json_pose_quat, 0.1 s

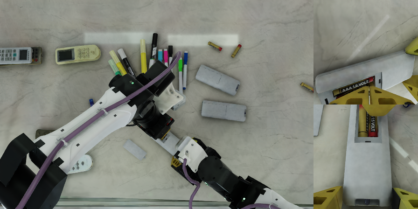R 186 -59 14, 47 58 -67, 77 -64 0, 44. L 244 -2 43, -25 -33 -91, -62 -67 41, 0. Camera 151 -1 847, 20 1 -98, 0 -100 -1
{"right": {"position": [0.186, -0.059, 0.014], "rotation": [0.175, -0.826, -0.388, -0.368], "gripper": 0.044}, "left": {"position": [0.244, -0.002, 0.043], "rotation": [0.202, 0.912, -0.351, -0.060], "gripper": 0.000}}

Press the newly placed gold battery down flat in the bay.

{"right": {"gripper": 0.034}, "left": {"position": [0.235, 0.007, 0.058], "rotation": [0.193, 0.919, -0.336, -0.075]}}
